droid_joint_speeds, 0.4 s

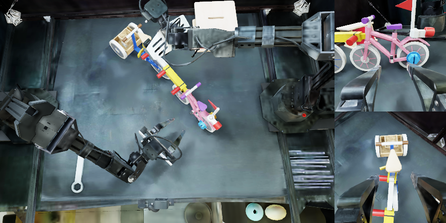R joints -12 5 10 -37 40 56, 176 9 206, 50 52 -70, 71 -71 -2, 54. L joints -31 45 8 -76 -82 42, -75 -61 72, 67 -74 1, -74 -67 -10, 43. Camera -290 -27 914, 30 0 -95, -3 -100 -1

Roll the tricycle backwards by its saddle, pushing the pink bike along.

[0.00, -0.01, 0.00, 0.00, 0.01, 0.00, 0.09, 0.00, 0.00, 0.00, 0.00, 0.00, 0.00, 0.26]
